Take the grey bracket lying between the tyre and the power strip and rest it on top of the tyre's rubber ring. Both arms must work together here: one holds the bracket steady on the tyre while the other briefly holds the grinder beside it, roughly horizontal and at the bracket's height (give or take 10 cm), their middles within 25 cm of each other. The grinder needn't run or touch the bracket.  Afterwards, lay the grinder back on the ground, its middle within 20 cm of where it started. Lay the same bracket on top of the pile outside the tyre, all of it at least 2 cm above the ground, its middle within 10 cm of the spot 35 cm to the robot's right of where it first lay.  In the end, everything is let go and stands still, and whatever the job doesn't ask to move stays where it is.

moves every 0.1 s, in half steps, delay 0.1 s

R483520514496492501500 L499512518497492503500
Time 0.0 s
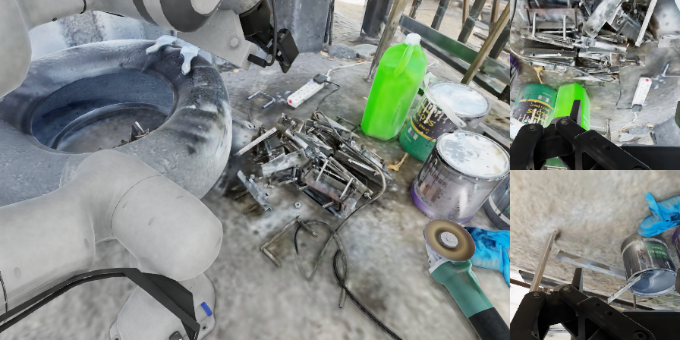C547 R644585283533588535424502565088e534541181 L506583399532586539425497566087e418543276

R464540529491482502500 L499524537495482504500
R449558541488474504500 L498536555492474506500
R440566550487468503500 L498540568491468508500
R439568552487468503500 L500540574492466509500
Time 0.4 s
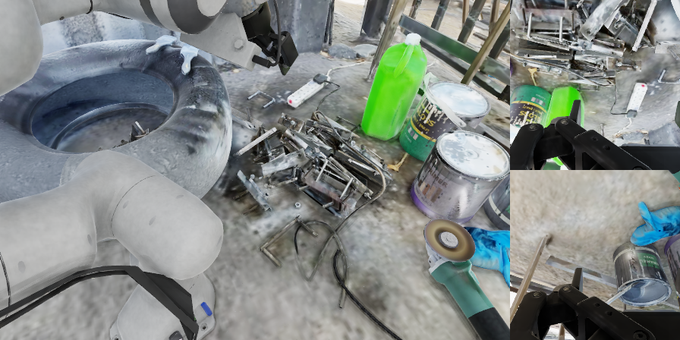C547 R638592287528590533418504558088e537540180 L505588403527588538420499560087e422539278

R456550541491474502500 L503526564493472508500
R457550542491474502500 L503524564493472508500
R455550543493472503500 L503524567493470508500
R448558550491470505500 L502528573495466509500
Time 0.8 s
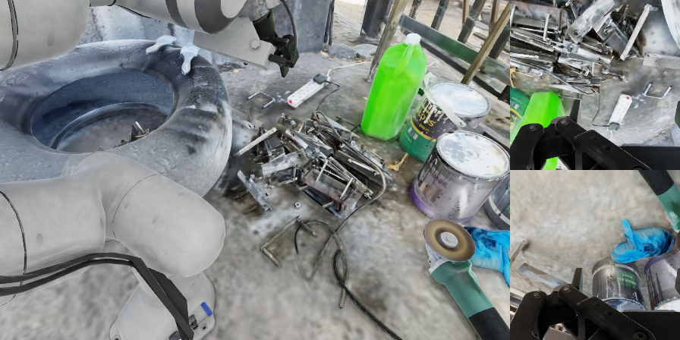C547 R632599292523592531412506548088e542538179 L505593410521591537414499551087e430531283

R457548542493474503500 L502522563496472508500
R455550546493474503500 L503524564496472508500
R454552548493472503500 L503526567495470507500
R447560553490470503500 L502528573495466507500
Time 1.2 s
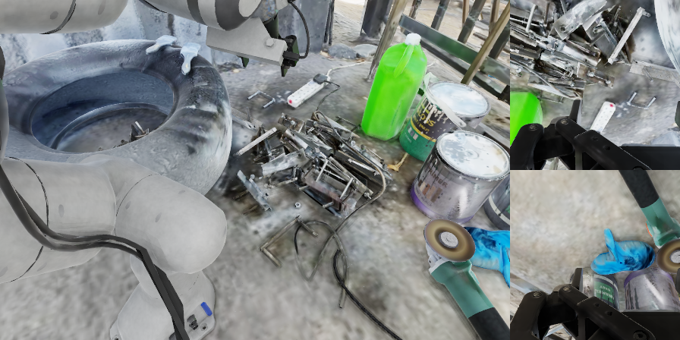C547 R625607298518594529407506536088e547534181 L504598417513593535408497540087e439525290

R455550543493474503500 L503522562497472505500
R455554543491474505500 L504524566496472508495
R457556545491472505500 L505526567496472508495
R450564550491470505500 L503530574495468509500
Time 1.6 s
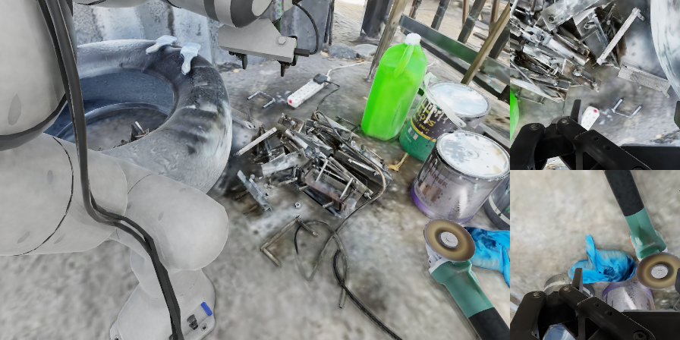C547 R618616304512596525403507523088e555529185 L504603425504595532404495526082e447519300

R460552543493474503500 L504524563497474505500
R463562540491474505500 L505526567495472507500
R466568538489472506500 L504528569495470507500
R466576540488468504500 L503530574493468508500
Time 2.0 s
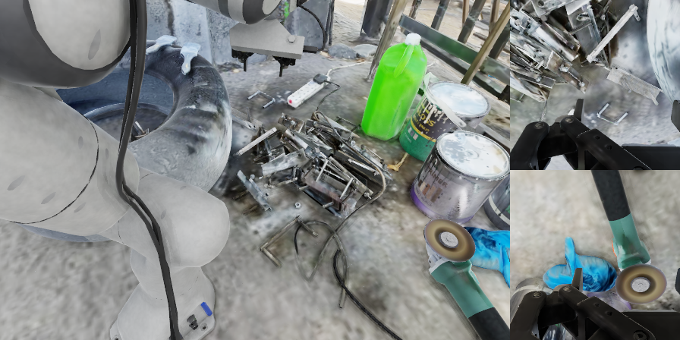C547 R612624308508597521401506511088e560524192 L504608432498596529401494516082e453517309

R474560534491474505500 L505522560495474507500
R479566532491474505500 L505526560493474508500
R485572533489472506500 L503528562492470509500
R486582534489468506500 L500530567490466510500
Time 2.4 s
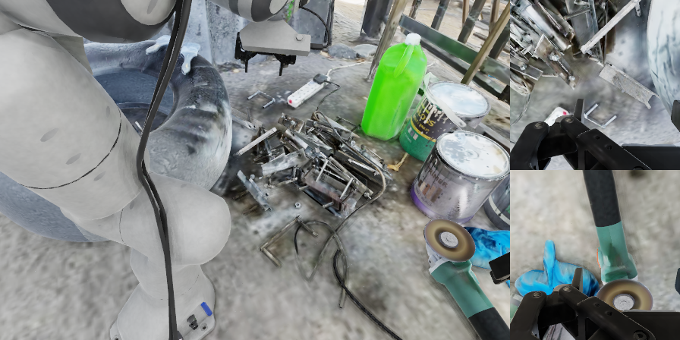C547 R607636311504599515400505496088e567519203 L504614441492596525400491502082e459516322

R493564529492476506500 L500522554493474508500
R496562527492478506500 L502528563492470509500
R502558524492480506500 L499534570490466510500
R502548522494482505500 L500530567490466510500
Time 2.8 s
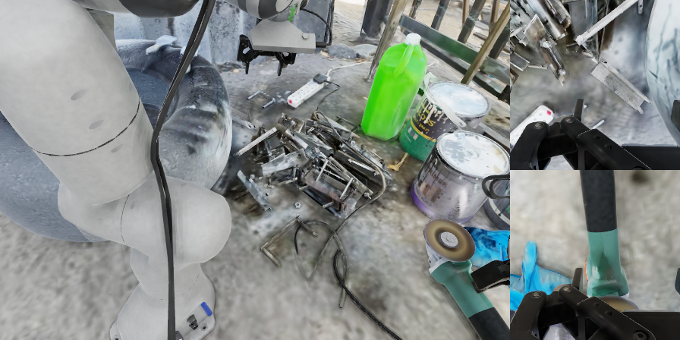C547 R606646313501599511401503486088e572516214 L503618448487597521401488491082e463516332

R503532520498488504500 L502536576490464510500
R502516519500492503500 L502542583489460512500
R504502517 L500536574490464510500
R503494516 L499540578490462510495
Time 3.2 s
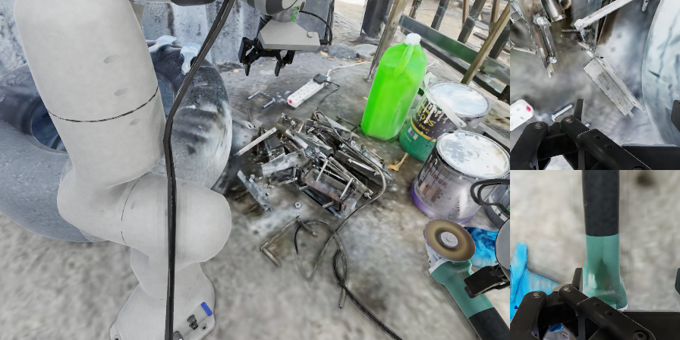C547 R606652313499600507402501480088e575516221 L503624457480597512404484476082e468520346

R501492514 L494546582489460512495
R502492512 L492536570490466510500
R500494510 L489544573490464510500
R502494509 L486548572489460512500
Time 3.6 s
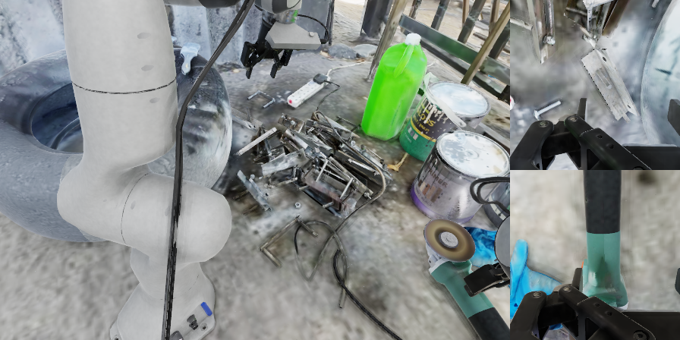C547 R606651314499600508402501479088e575516222 L502632466475597503410478461077e472527361

R501496507 L488540561490466510500
R501496507 L486546562490464510500
R501496507 L485552561490460510500
R501496507 L489544553492464509500
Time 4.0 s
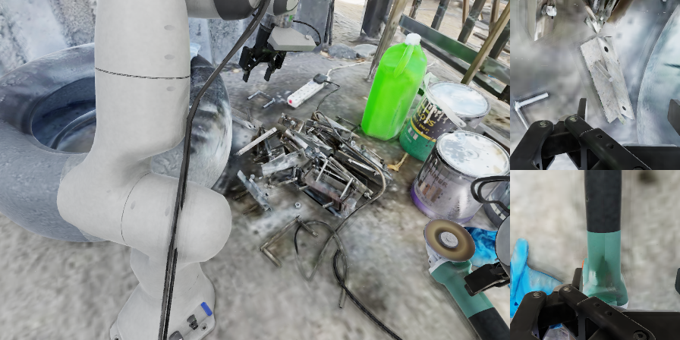C547 R606651314499600508402501479088e575516222 L498641475470595493420471447077e475537374

R501496507 L489544547491466508500
R501498507 L491540540492470506500
R501498504 L493534533492472506500
L495526529494474505500
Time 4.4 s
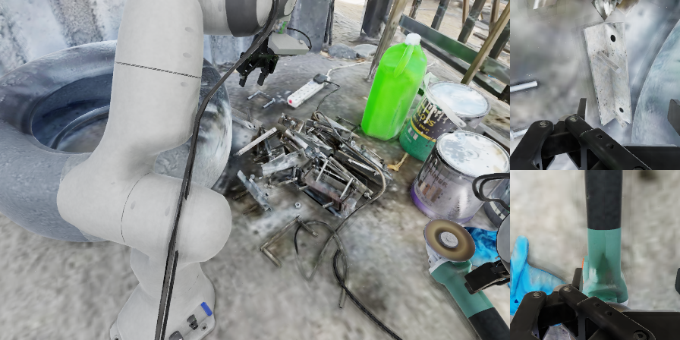C547 R606651315499600509402500479088e575516222 L495648480468594485429466439077e477546382

L499518524495478504500
L501512520497482503500
L503508516497484503500
L502504512497486503500
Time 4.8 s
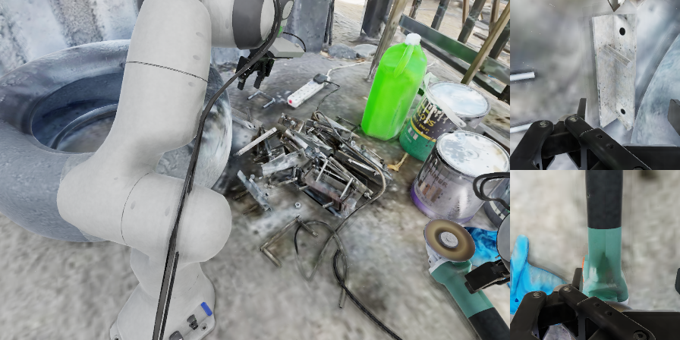C547 R606651315499600509402500479088e575516222 L493653483468593480435463434077e478553388

L502504512496486501500
L500506510496486501500
L499506511497486503500
L502504509498488501500
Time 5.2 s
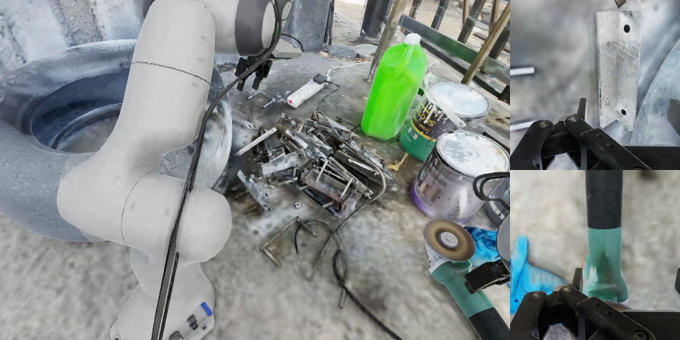C547 R606651315499600509402500479088e575516222 L492655484468592477438461432077e479557390

L504498505498490501500
L507494502499492498500
L506490501499494498500
L506488501
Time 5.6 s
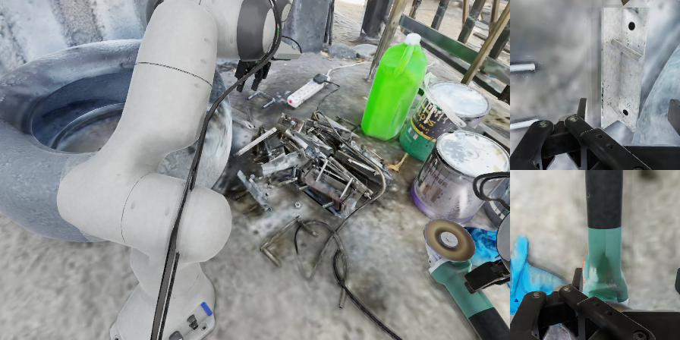C547 R606651315499600509402500479088e575516222 L491656485468592476440461431077e479559391

L504488499
L506490498
L505490496
L505492496
L505492496
L505492496
L505490496
L505490496
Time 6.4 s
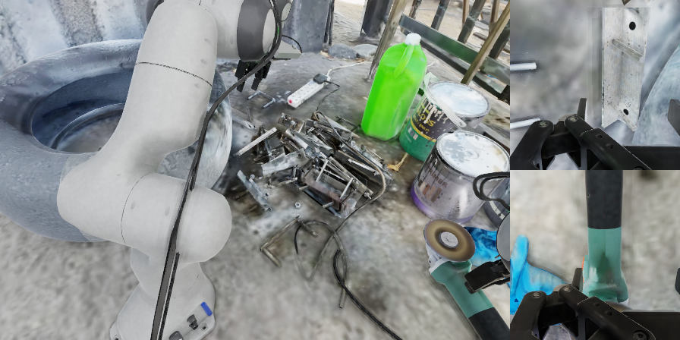C547 R606651315499600509402500479088e575516222 L492656485468592476440461430077e479560392

L504492499
L502492499
L502494499
L502494499
L503494497
L503494497
L503494500
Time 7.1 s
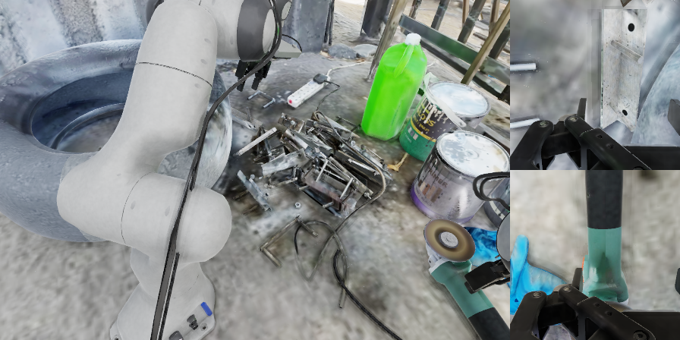C547 R606651315499600509402500479088e575516222 L492655485468592476440461430077e479560392

L503496500
L502496499
hold
hold
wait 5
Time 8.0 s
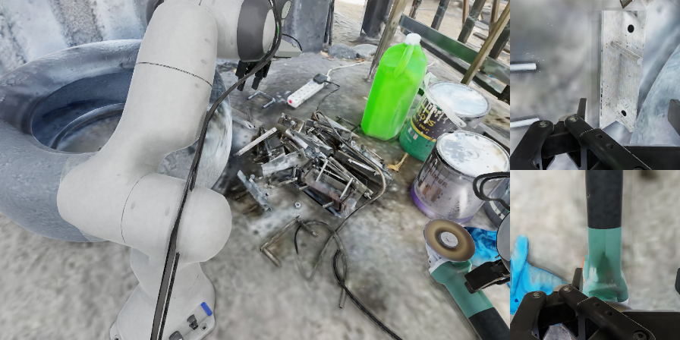C547 R606651315499600509402500479088e576516222 L492655485469592475441461429077e479560392

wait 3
R513520513 L494520492
R526540526500498500500 L486542483
R528568532 L478564476
R527588530 L474578474
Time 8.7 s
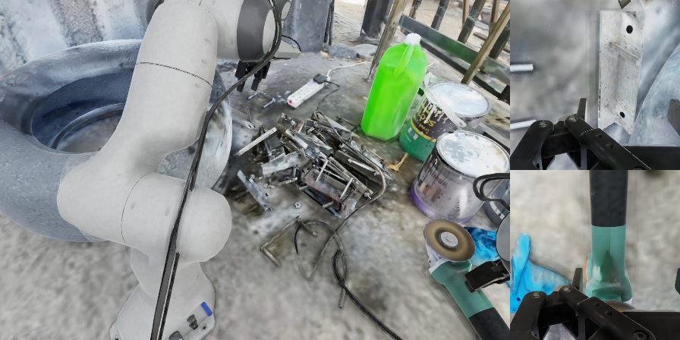C547 R608653317499599510402501479088e577516225 L491657484468591474442460429077e479560392

R520594528 L474578477
R515574522 L481558482
R508562517 L484546487
R504550515 L488536489
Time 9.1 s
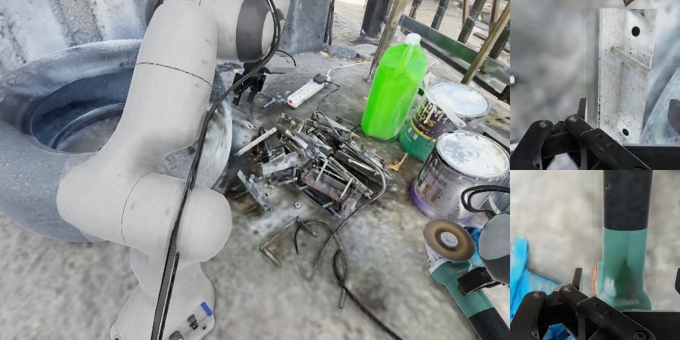C547 R611664320498600509402500478088e581517239 L488667481468591473442458430077e479560392

R502542512 L490532490506502498500
R499536508 L491530492
R499532508 L491528492
R498526507 L492524493
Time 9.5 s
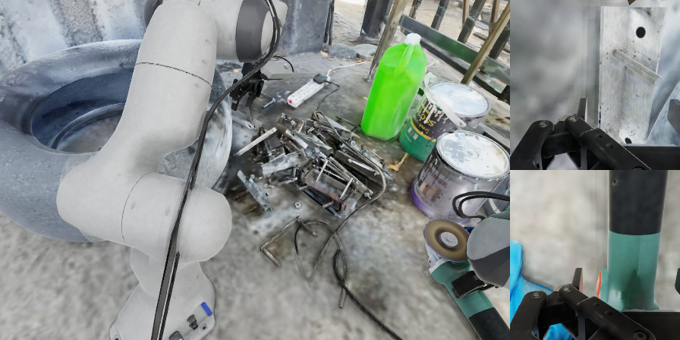C547 R611670321499600509402500478088e583519247 L486671479468591473442459430077e478560392

R498524507 L492522493
R495522507 L493522495
R495522507 L493522495
R492522506 L493522495
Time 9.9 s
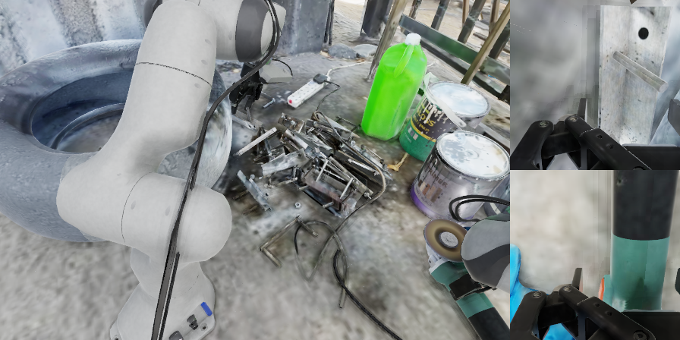C547 R612673321499600509402501478088e584520251 L486673479468591473442459429077e478560392

R494516505 L495518497
R494510505 L496514498
R494506505 L497510500
R494502505 L498508501
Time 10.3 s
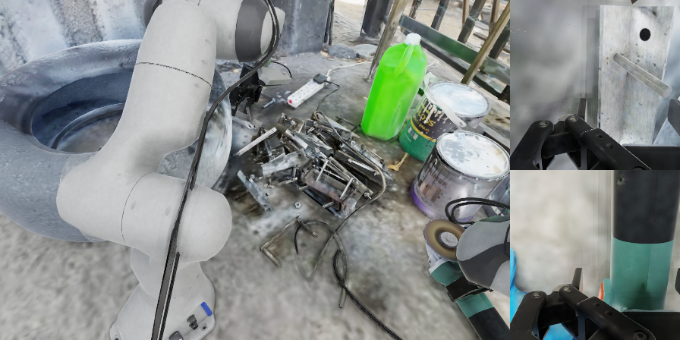C547 R611676321499600508402501478088e584521253 L485675478468591473442459429077e478560392

R495500504 L497504500
R495500504
R495502504 L496496498
R495502504 L499494498
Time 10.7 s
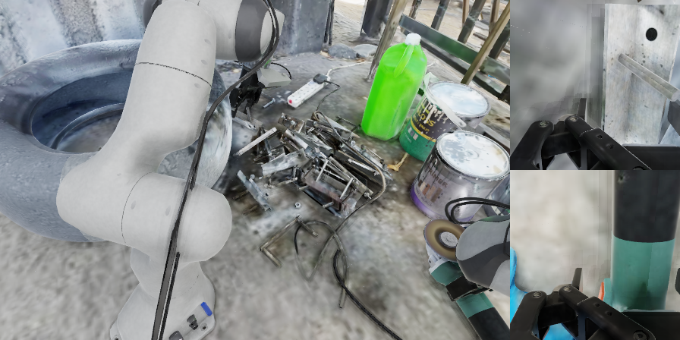C547 R611676321499600508402501478088e584521253 L485677478469592474442460429077e478560392

R494502502 L497494497
R494502502 L497494497
R494502502 L497492497
R494502502 L497492497
R494502502 L497492497
R497502503 L497492497
R498500501 L497492497
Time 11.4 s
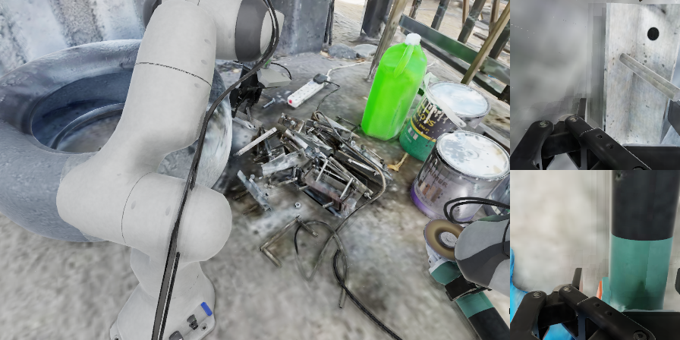C547 R611676322498600509402500478088e584521254 L485677479469592475442461429077e478560392

L497492497
L497494497
L497496497
hold
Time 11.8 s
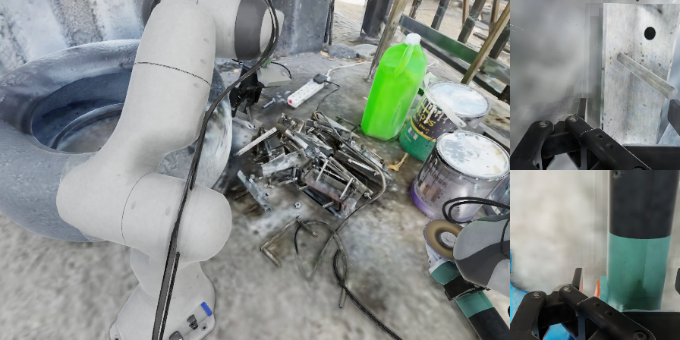C547 R610676322498600509402500478088e584521254 L485676478469592475441461429077e478559392

hold
hold
hold
hold
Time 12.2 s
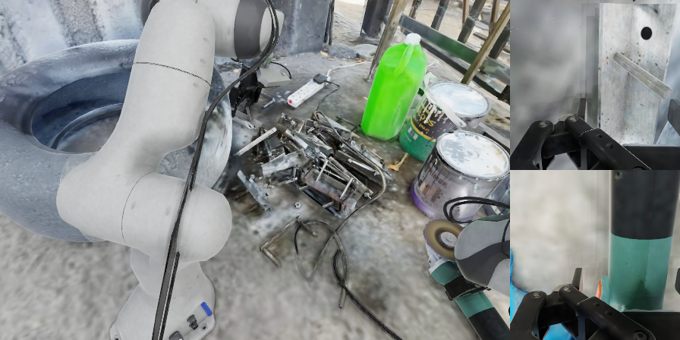C547 R611676322498600509402500478088e584521254 L485676478469592475441461429077e478559392

hold
R500500500500498500460 L501502502500498500460
R500500500500498500460 L501502502500498500460
R502500499500498500460 L501502502500500500460
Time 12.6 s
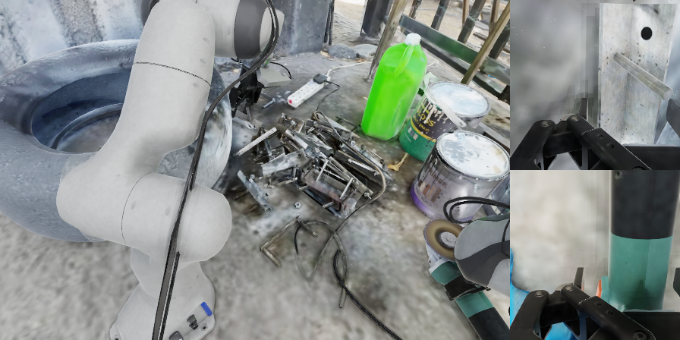C547 R611676322498600509402500478080e584521254 L485676478469592475441461429070e478559392

R502500499500500500460 L501502502500500500460
R500500500500500500460 L501502502500500500460
R499498498500500500460 L501502502500500500460
R499498498500500500460 L501502502500500500460
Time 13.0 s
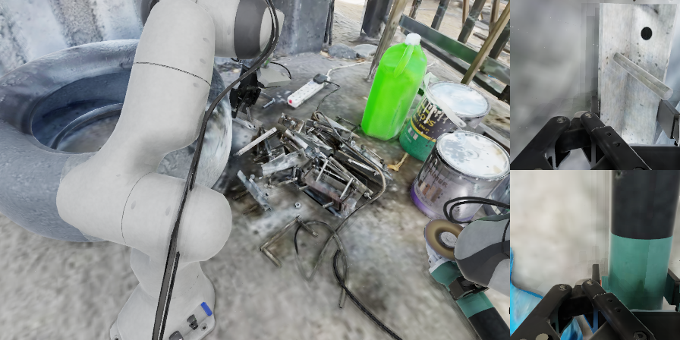C547 R611676322498600509403500477058e584521254 L484676478469592475442461429056e478559391

R499498498500500500460
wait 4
R499470498 L504476512
R499442498 L508450522
R496398501 L513408538
R493354503 L515370547
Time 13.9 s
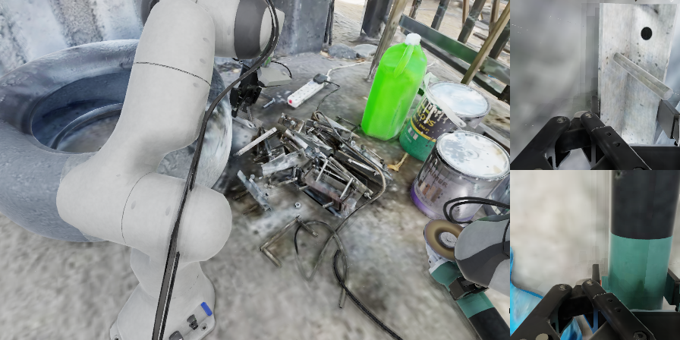C547 R610676321498600507403500476058e584521252 L485674479469592476441462429056e478559391

R498356510504504499490 L512386537
R493328521509506498490 L510372522495510497490
R497358518510506497490 L508408507495510497490
R489346519509506498490 L507392497493516495490
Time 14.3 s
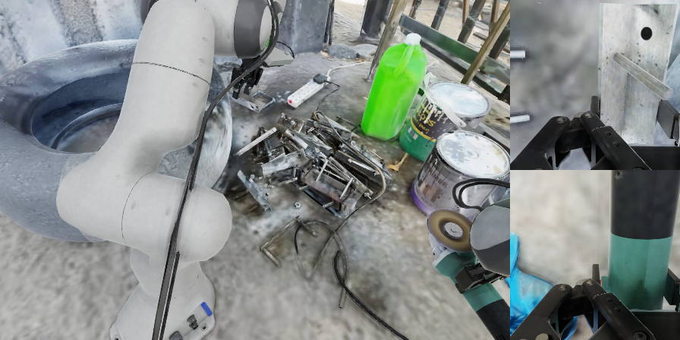C547 R609662322497600505403498476058e581517241 L487658486469593479441464428056e478557390

R477334526507506497490 L505372481495524491490
R479358525507506497490 L502390478494522492490
R471340534509506495490 L501372463495528491490
R465330536509506495490 L496362447496534488490
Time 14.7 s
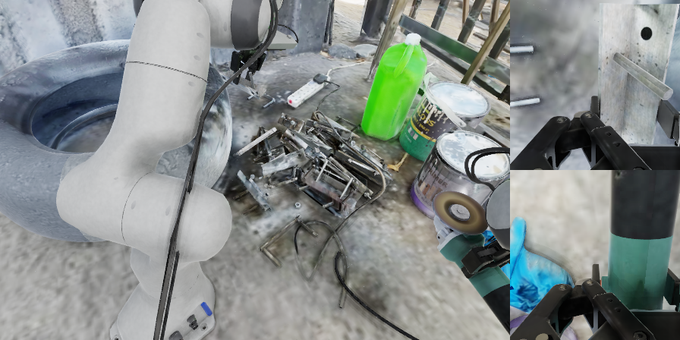C547 R606650324496600506403497477058e578516231 L488647487470594482435466432056e477552387

R473356530508506494490 L494392448495528491490
R466342535509506495490 L492380439497532490490
R463330537509508495490 L489372432497538487490
R471356531506508495490 L489402442497532490490
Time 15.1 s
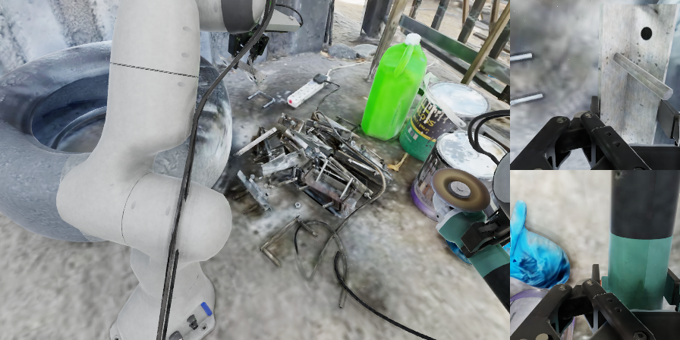C547 R600635327496600506403498477058e574516222 L488630482472595487424470442056e474540378

R468340536509508495490 L486390437500534487490
R462328538509508495490 L480394424500540484490
R471354531507508497490 L483420437502534486490
R466338535507508497490 L477418424502538483490
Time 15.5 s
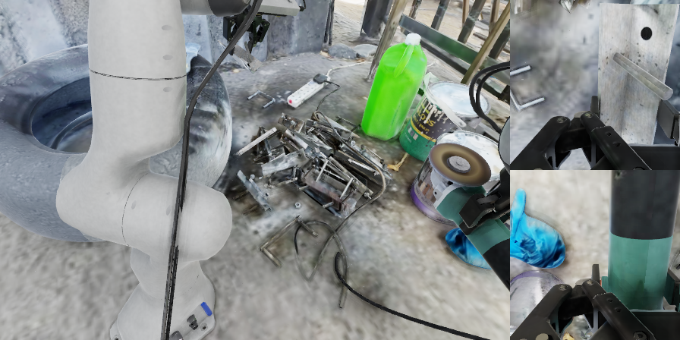C547 R595621331497600507402498478058e572516218 L487616475474596492415473455056e470530367

R464344534507508497490 L475434418503538482490
R460344537507508497490 L473446412502540480490
R457344539509508495490 L470454409502538480490
R468370531509508498490 L478466428502530483490
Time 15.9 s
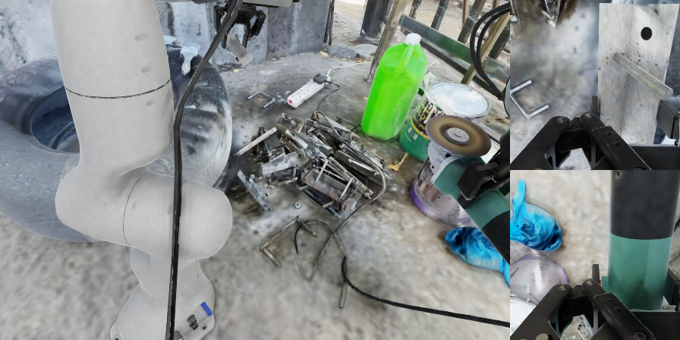C547 R589608336497600507402499479058e571516216 L483608466479598497407479469056e466523354

R464374534509508498490 L476474425503530485490
R460376537509510498490 L474480423505532483490
R451372544507510499490 L470484414505534481490
R459386541507508499490 L475482430503526482490
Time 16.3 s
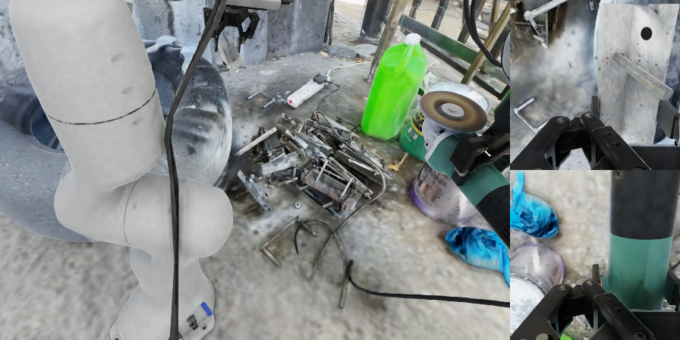C547 R585600339498600508402499480058e570516216 L479607458482598500404482480056e463518343

R452390549507508499490 L471480426505528483490
R447394555507510499490 L470478424506530482490
R439394564507510499490 L469480417507534479490
R451404554507510499490 L476480435506526482490
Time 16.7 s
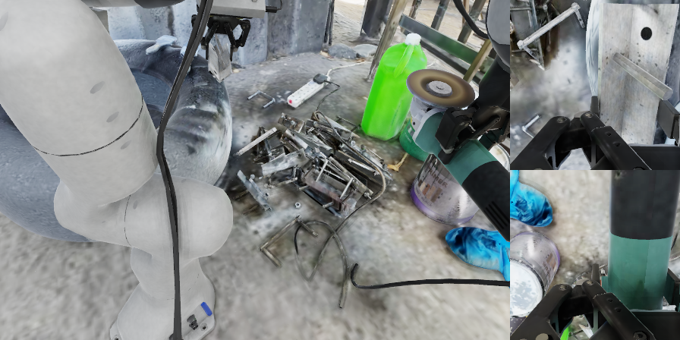C547 R578593343498600508402500481058e570516219 L475607447487599502401487492056e459516331

R448408560507508499490 L475480433506528482490
R445412562506510501490 L476480432508530481490
R438412570507510499490 L474480426507534479490
R452416559507508499490 L482480443506526482490
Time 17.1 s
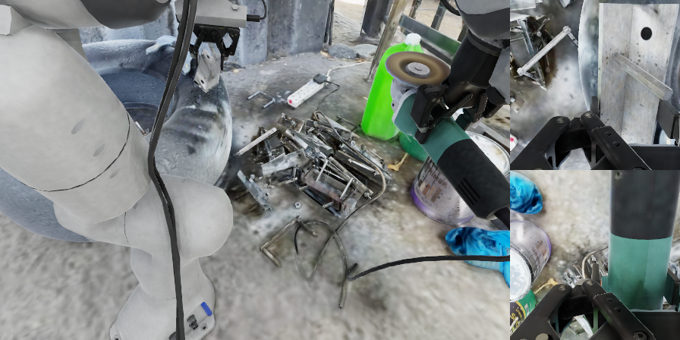C547 R569589350498600509402500482058e570516225 L470607437492600504400492504056e456516318

R448422563507508499490 L487486452507520484490
R446426564506510498490 L493492459507518484490
R440428572507510497490 L496502463506518485490
R454430560507510497490 L499498473504514486490
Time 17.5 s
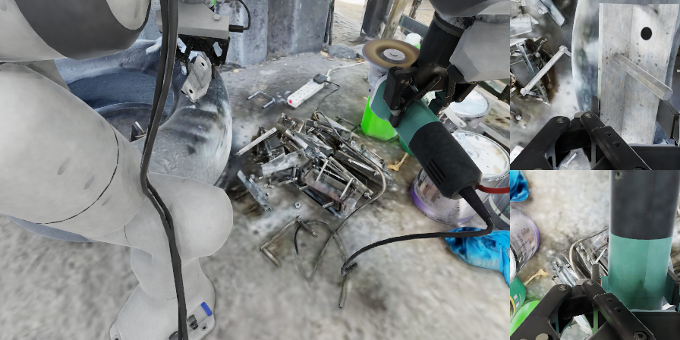C547 R560587357497600509401498483058e571516232 L466609429496600506401495512056e453517309

R450432563507508497490 L501500482506510488490
R449434567507510497490 L504502489506508488490
R441434573507510497490 L504508492504508489490
R455434562507510497490 L505502496504506489490
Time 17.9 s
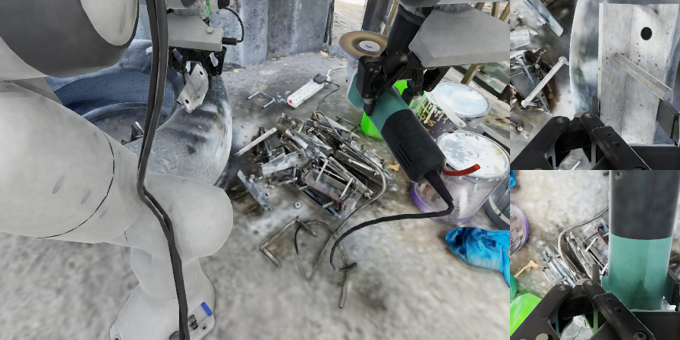C547 R551587364497600509401498484058e571517240 L464612425497600507401496515056e452518305

R450440566507510497490 L506494501504506489490
R449446567507510497490 L507488505505506491490
R441448573507510497490 L506484508505506491490
R454446560507508497490 L508482509505506491490
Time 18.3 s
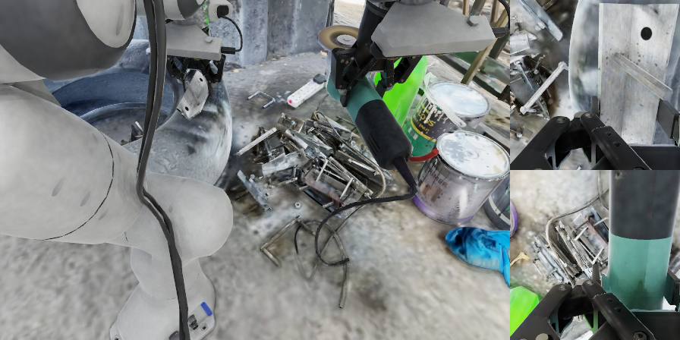C547 R543588372497600509401498485058e571519249 L464616423497600506401497515056e451518304

R449452564507508497490 L508482509504506492490
R449458567507510497490 L506484511504504492490
R444464573509510495490 L506486511504504492490
R456458561510510497490 L506484511504504492490
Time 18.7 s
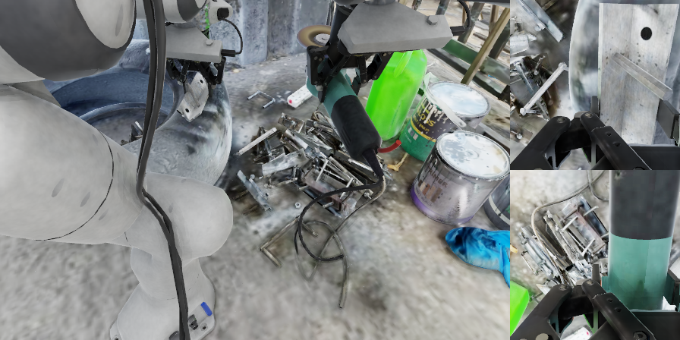C547 R535590379497600509401499486058e570523258 L464617423498600507401497515056e451518304

R452466562509510498490 L506486511504504492490
R452472564509510498490 L506488511504504492490
R447478571510510497490 L506492511504504492490
R458468559510510497490 L506492511504504492490
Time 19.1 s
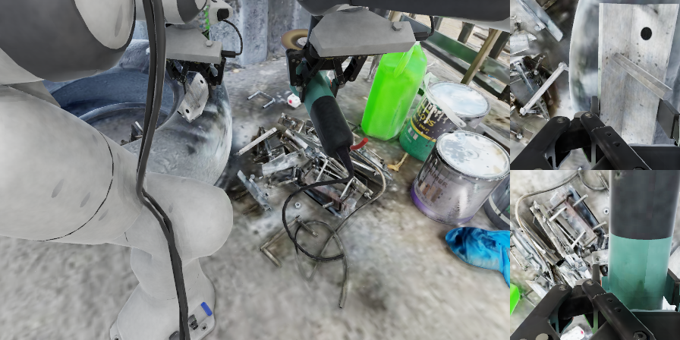C547 R527595385497600508401499487058e569527266 L464617423498600507401497515056e451518304

R454476560510510497490 L506496511504504492490
R453482563512510498490 L506498511501504492490
R449488567513510497490 L504502512501504492490
R459478558513508497490 L504502512501504492490
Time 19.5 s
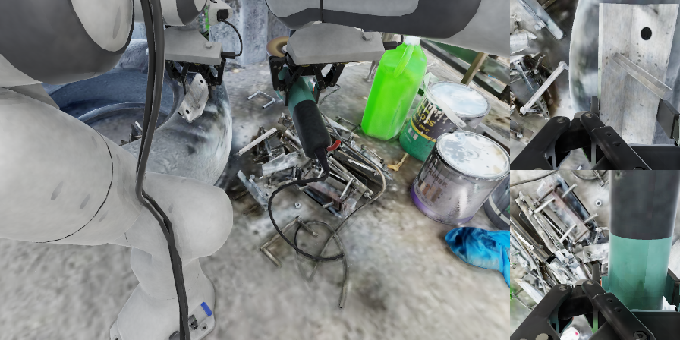C547 R520603392498600508401499488058e566533275 L464617423498600508401497515056e451518303

R458480562513508497490 L504504512501504492490
R459478561513508497490 L504506512501504492490
R462476561514510499490 L506508513501504492490
R464472557514510499490 L506508513501504492490
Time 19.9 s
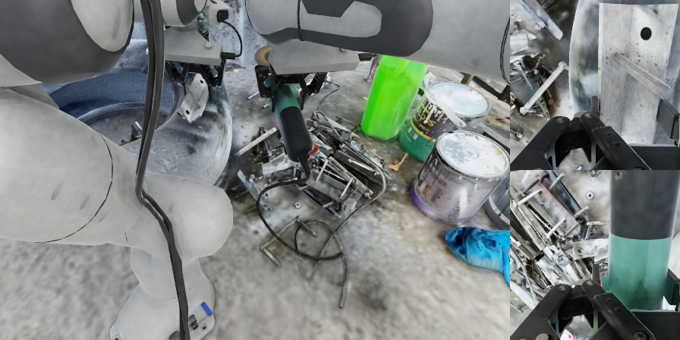C547 R515609396498600508401499489058e564539281 L464617423498600508401497515057e451518303

R470466552513508497490 L506510513501504492490
R476460547513508497490 L506510513501504492490
R481454543513508497490 L506510513501504492490
R484450538513508497490 L506510513501504492490
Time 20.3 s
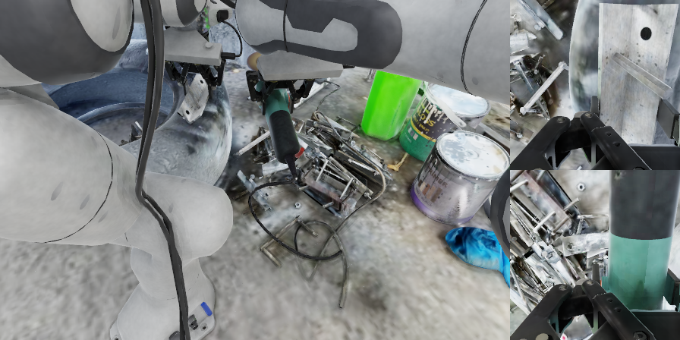C547 R510615401497600508401498489058e561544286 L464617423498600508401497515057e451518303

R486448534513508494490 L506510513501504492490
R487448531513508494490 L506510513501504492490
R485448530513508494490 L506510513501504492490
R484448528512508496490 L506510513501504492490
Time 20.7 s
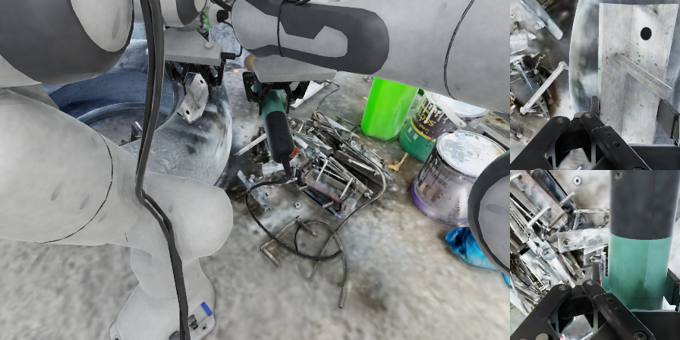C547 R509617403497600509401498490058e560547288 L464617423498600508401497515057e451518303

R490444526512508496490 L506510513501506492490
R493442523512506496490 L506510513501504492490
R498438520512506496490 L506510513501504492490
R499436518512506496490 L506510513501504492490
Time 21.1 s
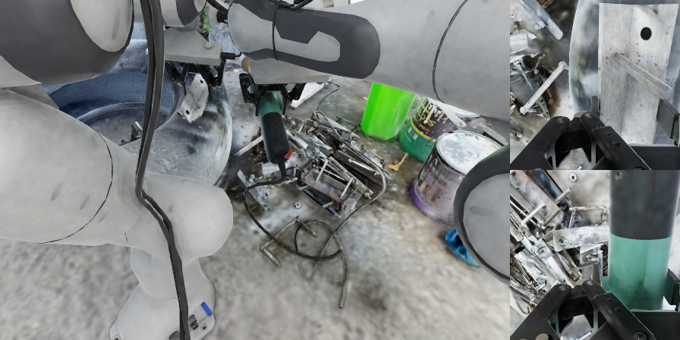C547 R507618404497600509401498490058e559549289 L464617423498600508401497515057e451518303

R500434516511506494490 L506510513501504492490
R500434516511506494490 L506510513501506492490
R500436516511506494490 L506510513501506492490
R498436514511506494490 L506510513499504493490
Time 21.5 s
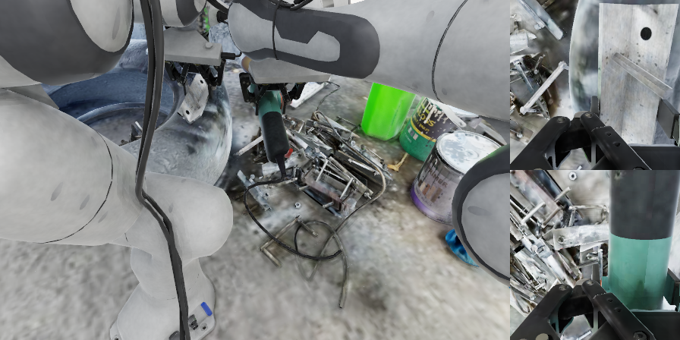C547 R507618404496600509401497490058e559549289 L464617423498600508401497515057e451518303

R500436513511506494490 L506510513499504493490
R500436513511506494490 L506510513499504493490
R500436513511506494490 L506510513499504493490
R500436513511506494490 L506510513499504493490
R500436513511506494490 L506510513499504493490
R500436513511506494490 L506510513499504493490
R500442510509506495490 L506510513499504493490
